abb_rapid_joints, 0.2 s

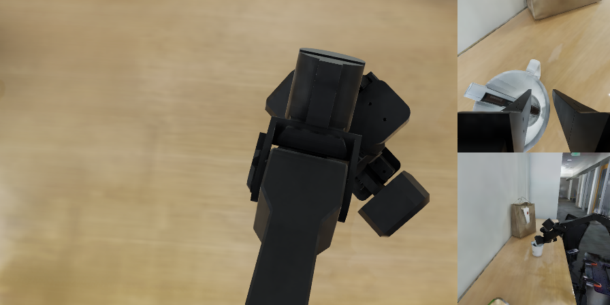R joints 2 117 90 -22 19 31, 540 -35 85, 64 -30 -71, -54 -83 -14, 28. Camera 154 8 768, 43 13 -89, 28 -96 0
MoveAbsJ [2.3,116.9,90.5,-22.0,19.1,31.2], vmax, fine, tool0;
g_MoveTo 27.9;

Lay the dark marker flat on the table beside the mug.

MoveAbsJ [2.3,116.9,90.7,-22.3,19.1,31.2], vmax, fine, tool0;
g_MoveTo 27.6;
